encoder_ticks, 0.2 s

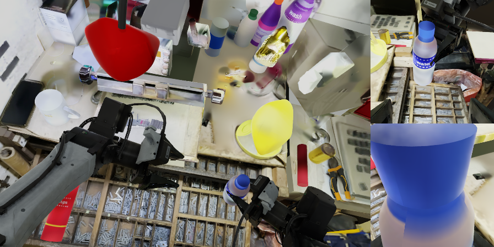R joints -5 95 41 9 -59 -49, 360 -120 109, 44 82 -37, 90 -43 12, 50. L joints -3 95 61 -29 70 59, 329 50 189, 9 -95 -30, -99 -11 5, 68. Camera 143 50 732, 50 2 -87, 26 -96 13
1990,3130,2511,2147,1379,1489,50,2010,3127,2747,1715,2850,2714,68

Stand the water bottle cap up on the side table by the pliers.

1928,3072,2500,2180,1405,1533,9,2034,3089,2685,1795,2882,2549,68
